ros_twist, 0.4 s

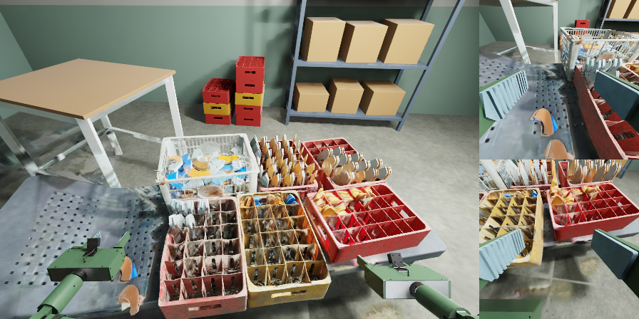R 471 -394 266, 78 1 -63, 1 -100 -1, 86. L 545 400 280, 94 0 -35, 0 -100 1, 86. Base. Camera 135 -1 908, 79 0 -62, 0 -100 -1

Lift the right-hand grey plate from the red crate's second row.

right_twist: {linear: {x: 0.000, y: 0.000, z: 0.000}, angular: {x: 0.00, y: 0.00, z: 0.00}}
right_gripper: {position: 0.086}
left_twist: {linear: {x: 0.000, y: 0.000, z: 0.000}, angular: {x: 0.00, y: 0.00, z: 0.00}}
left_gripper: {position: 0.086}
cmd_vel: {linear: {x: 0.037, y: -0.033}, angular: {z: 0.027}}
